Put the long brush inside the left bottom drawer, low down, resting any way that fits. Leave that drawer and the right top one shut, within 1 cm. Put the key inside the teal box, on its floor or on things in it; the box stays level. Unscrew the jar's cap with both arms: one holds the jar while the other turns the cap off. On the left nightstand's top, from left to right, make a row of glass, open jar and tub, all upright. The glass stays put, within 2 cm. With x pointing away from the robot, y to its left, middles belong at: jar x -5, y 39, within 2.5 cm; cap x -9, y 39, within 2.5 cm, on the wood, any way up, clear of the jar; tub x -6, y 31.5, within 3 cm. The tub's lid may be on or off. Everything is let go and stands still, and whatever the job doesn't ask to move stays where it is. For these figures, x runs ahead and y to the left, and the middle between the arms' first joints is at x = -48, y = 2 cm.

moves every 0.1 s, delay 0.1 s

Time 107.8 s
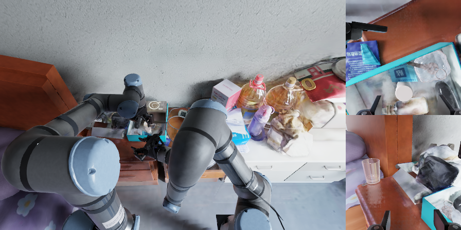C550 R448702373418529550552500586060 L456704404500600500409500541071

L511519511500482500486
L509516509500485500486
L507518507500488500488
L505519505500491500500
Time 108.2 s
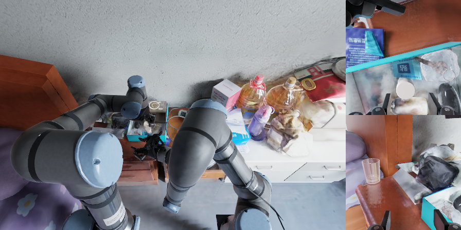C550 R448702373418529550552500586060 L458708407500600500404500528053

L504521504500493500500
L503523503500494500500
L502520501500496500500
L501520501500497500500
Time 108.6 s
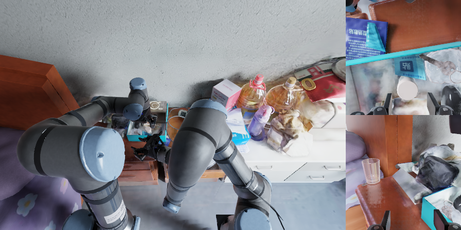C550 R448702373418529550552500586060 L459713408500600500402500521050

L501519500
L500519499
L500518499
L500517499
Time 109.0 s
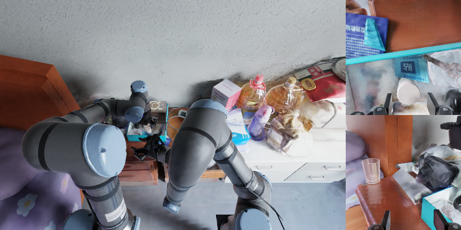C550 R448702373418529550552500586060 L459717409500600500402500520050

L500517499
L500513499
L500509499
L500506499
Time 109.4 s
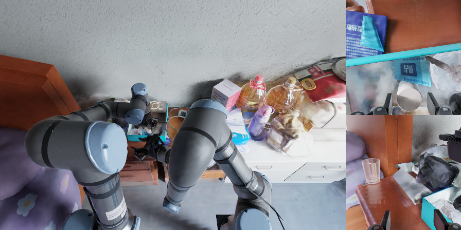C550 R448702373418529550552500586060 L459721409500600500402500519050

L500503499
L500502499500500500460
L500501499500500500460
L500500499500500500460
